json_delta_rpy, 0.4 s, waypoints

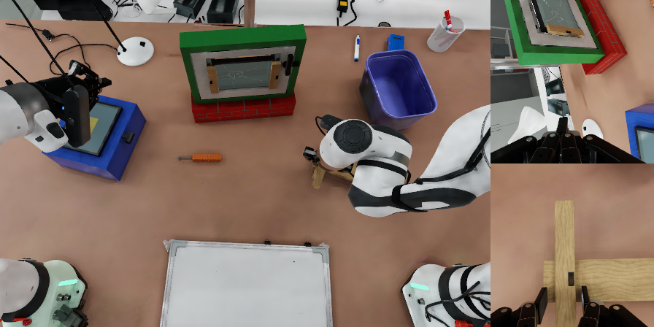R 355 -237 67, 24 -10 -97, -38 -93 0, 44. L 438 330 343, 73 -37 -57, -51 26 -82, 0. Camera 0 2 927, 38 0 -93, 1 -100 1

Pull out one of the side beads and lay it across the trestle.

{"right": {"position": {"x": -0.7, "y": 0.8, "z": 31.8}, "rotation": {"roll": -0.1, "pitch": -0.3, "yaw": 0.3}}, "left": {"position": {"x": 0.2, "y": 0.1, "z": 0.1}, "grip": 0.00}}
